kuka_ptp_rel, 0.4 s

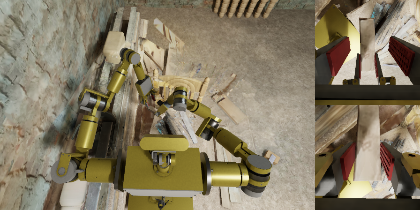R joints -36 113 -148 94 39 -113 -147, 413 26 417, 16 31 -94, 79 -60 -6, 34. L joints -16 97 136 30 -77 -124 84, 460 82 461, -16 -21 -97, 79 -61 0, 57. Camera -151 12 1445, 52 2 -86, 3 -100 -1

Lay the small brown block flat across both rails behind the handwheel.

R: GRIP(15.1)
L: PTP_REL {A1 4.80, A2 -0.44, A3 0.15, A4 5.50, A5 0.29, A6 1.56, A7 -2.48}
L: GRIP(57.7)
